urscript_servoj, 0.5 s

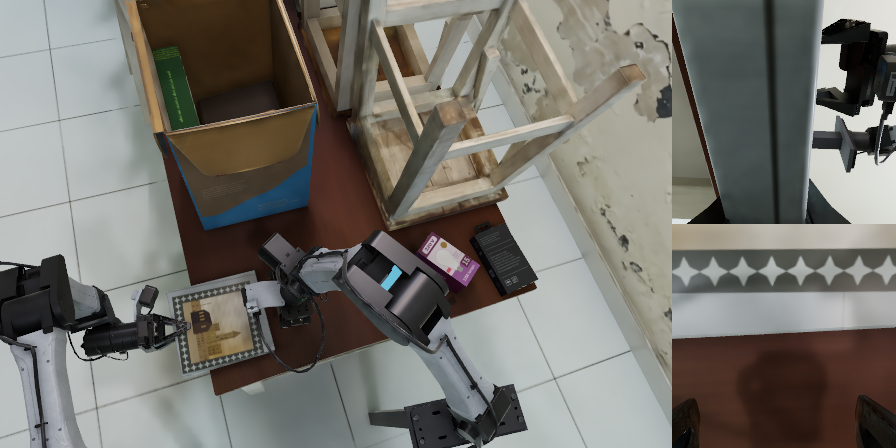R joints 39 139 72 -15 -14 -54, 289 -20 46, -4 28 -96, 100 8 -1, 77. L joints 10 179 90 -65 79 64, 281 192 19, 1 -100 -9, 1 -9 100, 23. Camera 61 5 1075, 36 -16 -92, -19 -98 10
servoj([0.6839, 2.4179, 1.2585, -0.2582, -0.2433, -0.9425]) # right
rq_move(55) # right
servoj([0.1711, 3.1219, 1.5744, -1.1295, 1.3841, 1.1085]) # left
rq_move(197) # left

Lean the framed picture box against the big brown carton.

servoj([0.5881, 2.0976, 1.0978, -0.3460, -0.3514, -1.0199]) # right
rq_move(58) # right
servoj([0.1648, 2.9260, 1.4065, -1.1293, 1.3748, 1.1319]) # left
rq_move(255) # left
